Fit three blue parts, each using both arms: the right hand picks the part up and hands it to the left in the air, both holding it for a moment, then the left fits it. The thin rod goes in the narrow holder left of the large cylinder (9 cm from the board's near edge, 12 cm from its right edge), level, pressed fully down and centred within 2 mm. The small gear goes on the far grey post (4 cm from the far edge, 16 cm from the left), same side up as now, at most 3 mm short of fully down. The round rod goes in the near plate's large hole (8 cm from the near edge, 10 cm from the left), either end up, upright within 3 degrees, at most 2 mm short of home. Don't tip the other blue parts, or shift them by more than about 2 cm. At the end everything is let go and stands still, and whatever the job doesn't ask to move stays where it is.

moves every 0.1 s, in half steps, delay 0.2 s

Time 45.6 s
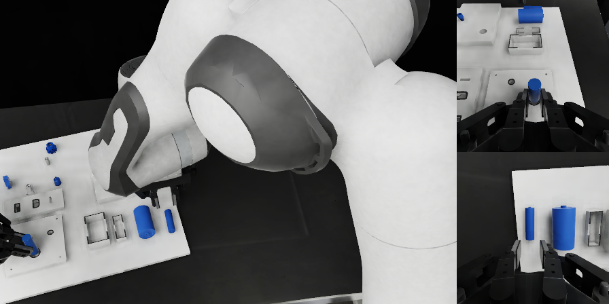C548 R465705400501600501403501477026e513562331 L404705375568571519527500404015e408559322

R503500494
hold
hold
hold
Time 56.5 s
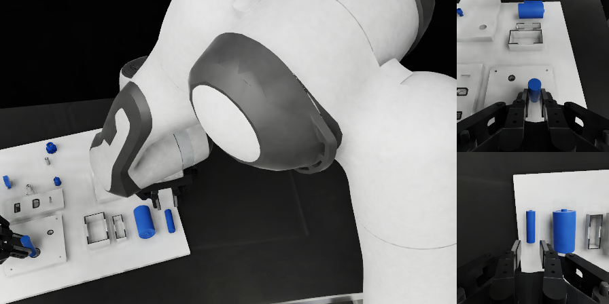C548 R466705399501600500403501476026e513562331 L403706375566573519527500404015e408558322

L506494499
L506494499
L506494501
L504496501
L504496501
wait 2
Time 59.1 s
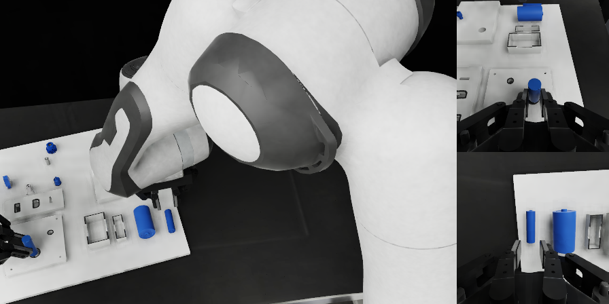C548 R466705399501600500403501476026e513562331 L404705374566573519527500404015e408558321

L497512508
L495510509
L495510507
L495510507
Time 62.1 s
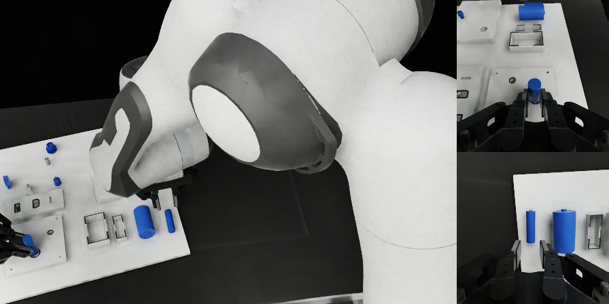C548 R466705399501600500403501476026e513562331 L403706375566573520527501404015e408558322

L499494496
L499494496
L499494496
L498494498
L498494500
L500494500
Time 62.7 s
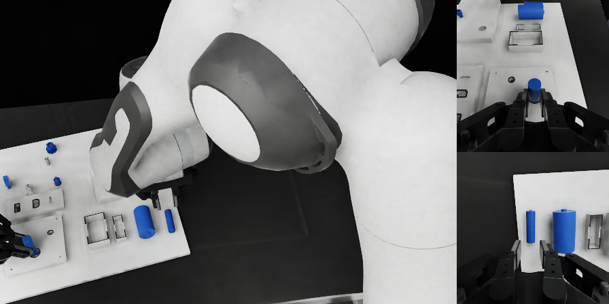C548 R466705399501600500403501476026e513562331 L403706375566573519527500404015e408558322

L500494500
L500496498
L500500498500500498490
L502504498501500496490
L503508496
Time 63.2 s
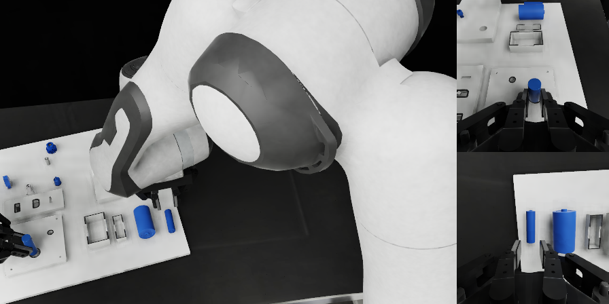C548 R466705399501600500403501476026e513562331 L403705375566573519527500404015e408558322

L503512496501500492490
L504512499501500492490
L504514499501500492490
L504516499501502494490
L504516501503502494490
L504516501
L504516501
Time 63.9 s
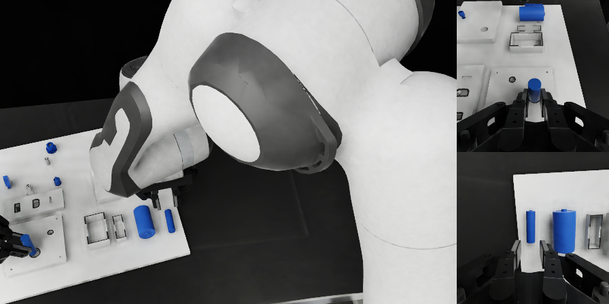C548 R466705399501600500403501476026e513562331 L403705375567572519528500404015e408558322

L502516502
L499514504
L499510508
L499510506
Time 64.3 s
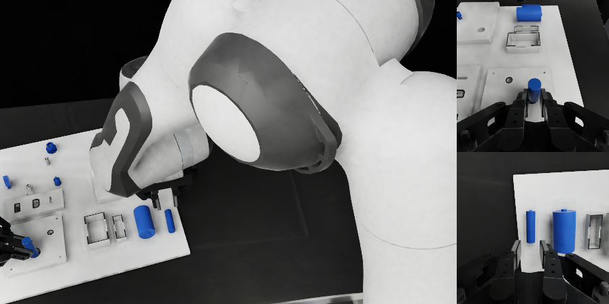C548 R466705399501600500403501476026e513562331 L404706374569570519526500404015e407559323

L499510506
L500510502
L500508502
hold
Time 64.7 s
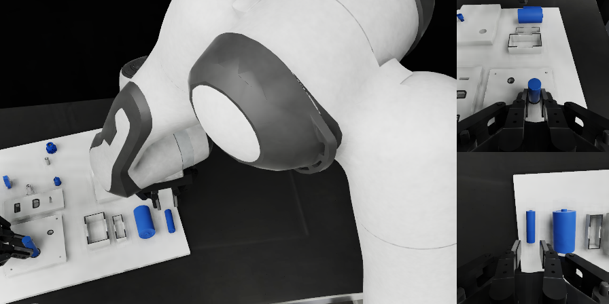C548 R466705399501600500403501476026e513562331 L403707375569569520527501404015e406560324

hold
L500496500
L500496500
L500494500
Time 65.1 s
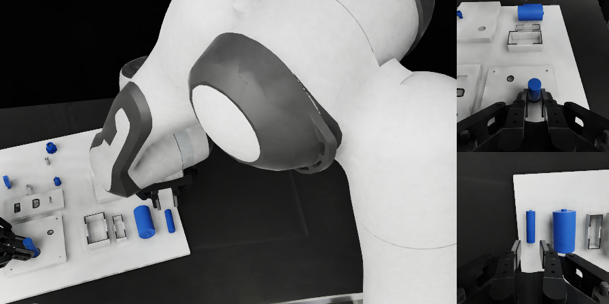C548 R466705399501600500403501476026e513562331 L403708375569570519527500404015e406560325

L500494500
L500494500
L500494500
L500494500
R500506500 L500494500500498502523
R500512500 L500494500500498502523
R500524500 L498494500500498500523
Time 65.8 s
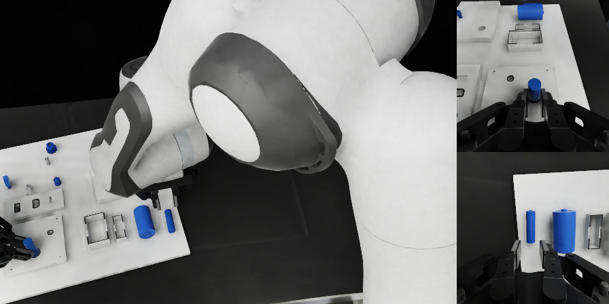C548 R466705399501600500403501476026e513562331 L403708375569570519526501404015e406560325

R498534500 L502492498498498498514
R498534500 L503480496
R498530502 L497470493
R498520502e478514501 L486446488
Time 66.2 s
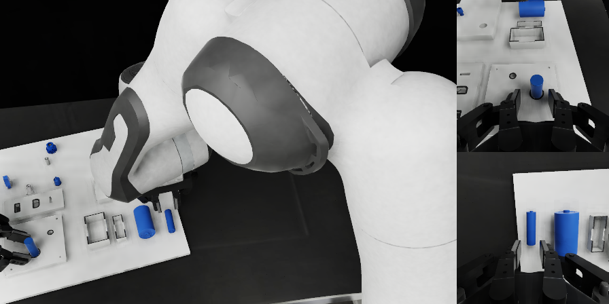C548 R466709399502600501403502476026e511563331 L402708376567572520527501404038e407560324

R495510503497502506500e482510497 L475424480
R495504503497500506500 L479432477499504496500
R496500501 L483428479497500495500
R496498501 L489428480491498495500
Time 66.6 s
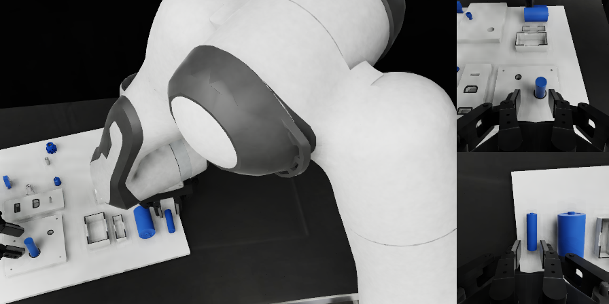C548 R466711399502600501403502477026e509565332 L399701376567572521529502404038e408557319

R496498499 L507442493481490491500
L523454506474480488500
L538470516466474487500
L551482522462472486500
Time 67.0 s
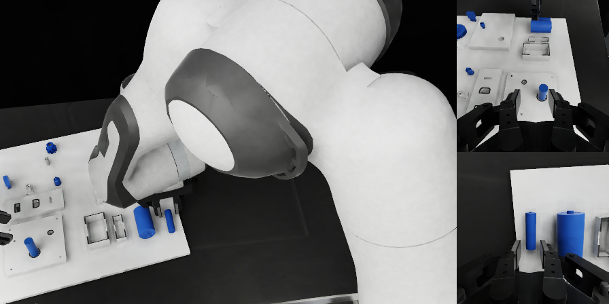C548 R466711399501600501403501476026e508565332 L398692378567571523537496407038e410554312

Re489504490 L558486531460472486500
Re489504490 L559488537459468488500
L554488545461466488500
L548488546465468491500
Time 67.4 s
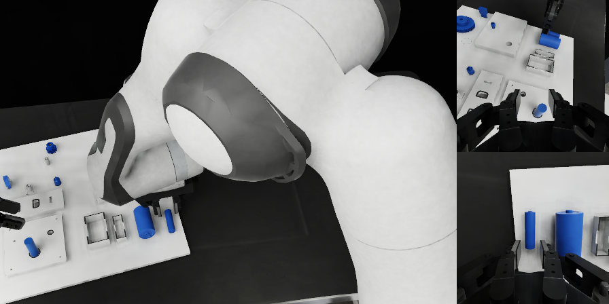C548 R466711400500600501403500476026e508565331 L405689382568571520550476417038e413553310

L535490538473476492500
L527492533479478493500
L520494529481480493500
L518496527483482495500
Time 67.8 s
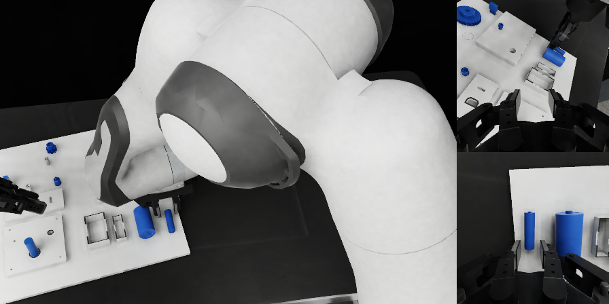C548 R465711399500600501403501476026e507566330 L412687388568571520560462430038e415553310

L516496525484486496500
L516496525486488496500
L513496520490492496500
L513496520492494497500
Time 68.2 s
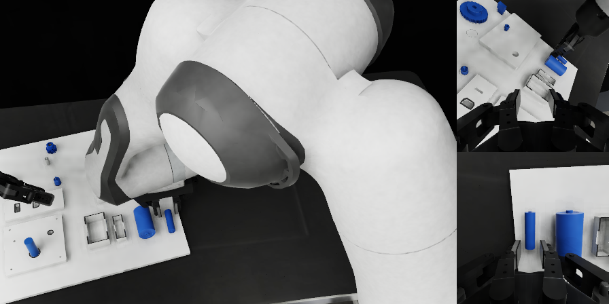C548 R466711399500600500403500476026e507566330 L414686390568571520565455439038e415553311

L513498520490492496500
Re493502491 L513498520490492496500
Re493502491 L511498518492494497500
L508500513494498497500
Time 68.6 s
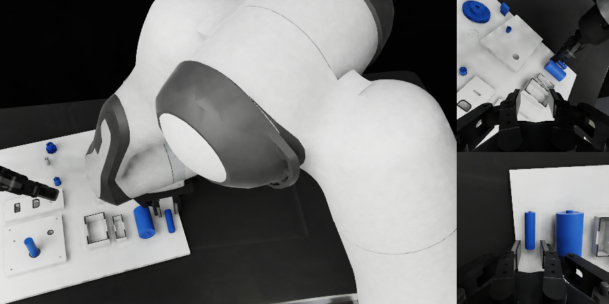C548 R466711399500600500403500476026e506566330 L416686392568571520567452444038e416553311

L504500511
L502502510
L503502509
L503502509
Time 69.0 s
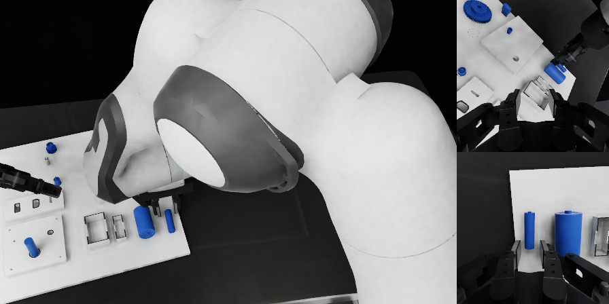C548 R465711399500600500403500476026e506566329 L416685392568571520568451445038e416553311

L503502509
L503504507
L502506502
L500508500
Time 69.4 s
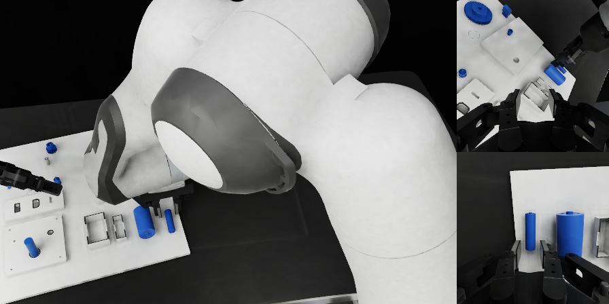C548 R466711399500600500403500476026e506566329 L417685394568571520568451445038e416553311

L498508498
L498506500
L496504499
L496502499
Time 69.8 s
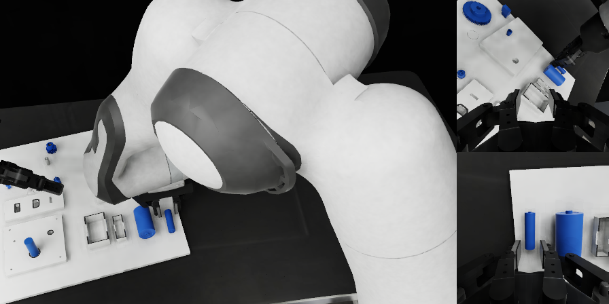C548 R466711399500600500403500476026e506566329 L417685394568571519567450446038e416553312

hold
L496498497
L496498497
L498498498
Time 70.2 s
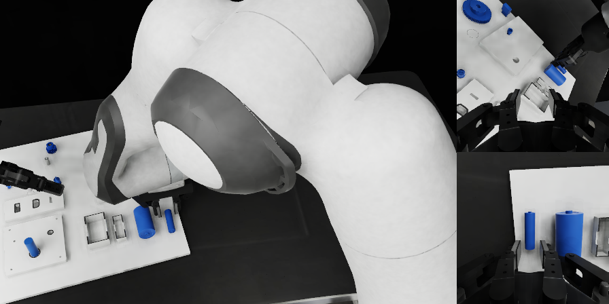C548 R466711399500600500403500476026e506566329 L417686394569570519567449446038e416554313

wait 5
R502500500500500500474
R502500500500500500474
R502500500500500500476
R502500500500500500488
R500500500500500500487
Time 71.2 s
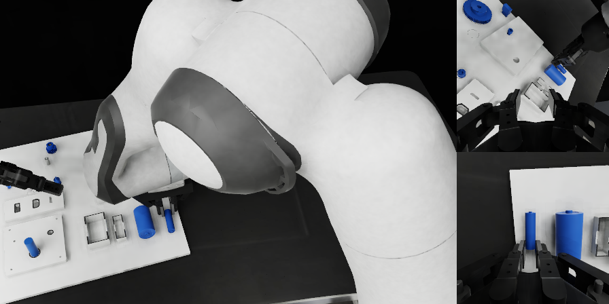C548 R466711399500600500403500476013e506566329 L417686394569570519567450445038e416554313

R500500500500500500487
R500490500
R500482500
R500462500
R498442500
R489434504494500511490 L510500504496494499500
R480432509493500519490 L517502511490488498500
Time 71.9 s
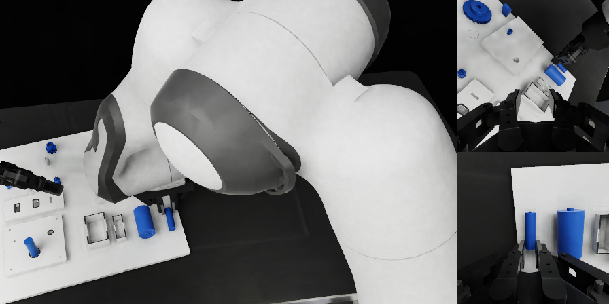C548 R466710401500600501403501476013e507565329 L417686394569570519567450445038e416554313

R472442522489498533490 L533506521481478495500
R465454531485498542490 L549510534471468493500
R459466540484498548490 L560514546465462493500
R456472546484498548490 L565520553463460492500
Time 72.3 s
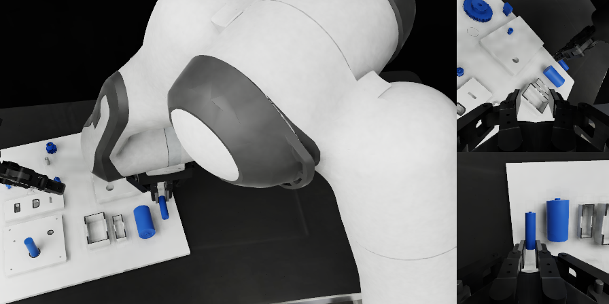C548 R462703404488599498404488476013e510563330 L419685395569570519569444453038e416554313

R452472547484498550490 L564524556463458492500
R448476549484496548490 L560528558463458492500
R446482550486496548490 L556532559461458492500
R448488551487498543490 L552534557463462492500
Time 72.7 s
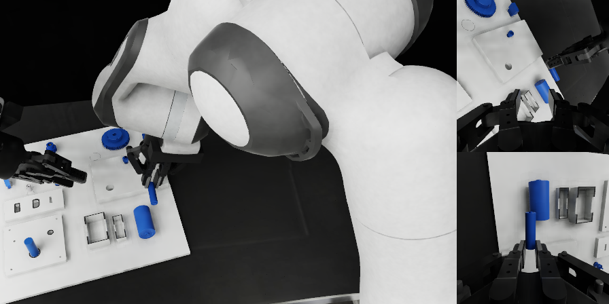C548 R456699410463592490411462477013e514564337 L429685400569570519572435476038e418554315

R459494542491498533490 L541532549470468495500
R464496535492498527490 L535530546476472496500
R467494529492498523490 L530528541478474497500
R470492524492498523490 L527524537480476497500
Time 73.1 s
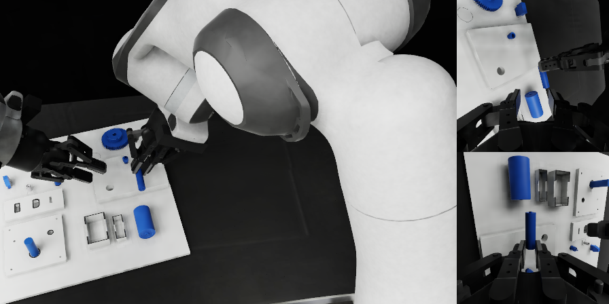C548 R451698416446583486420444479013e515567343 L435687405569570518571430497038e420555319

R474490522493498519490 L523522534482480499500
R479490521493498517490 L521522532484482500500
R483492516496498514490 L518520529488484500500
R483492516496500514490 L518522529490484500500
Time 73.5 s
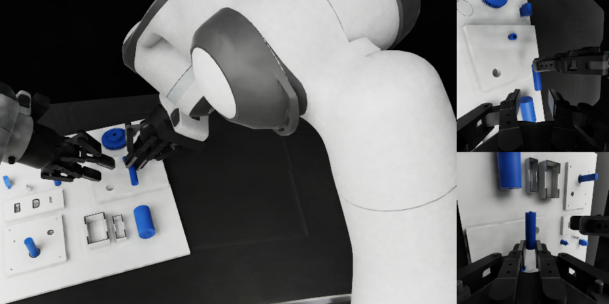C548 R447697419439577483426436480013e514570347 L438688407569570518570429508038e420556321

R484492514496500514490 L520522529488484500500
R484492514496500514490 L522522530488484500500
R488492512496498512490 L518520527490486500500
R492492511497498508490 L514520524494490501500
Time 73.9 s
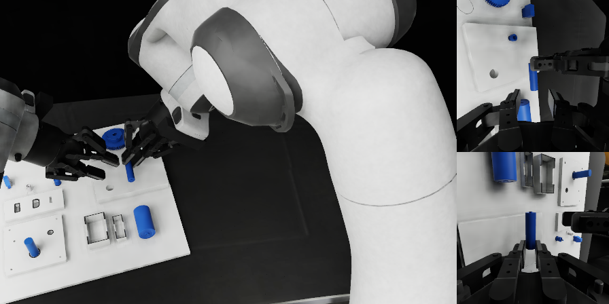C548 R446697420434573482429432480013e514571349 L440689409569570518569429514038e421557322

R495492507497500506490 L509520520494492501500
R495492505 L507518519496492501500
R493492503 L507518519496492501500
R496492501 L507518519496492501500
